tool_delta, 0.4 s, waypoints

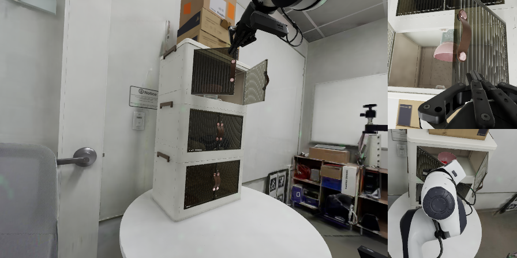R 134 -317 644, -34 48 81, -92 3 -40, 0. Camera 442, 0 2 100, 100 -7 0

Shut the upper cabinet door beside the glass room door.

R476477546494499500500
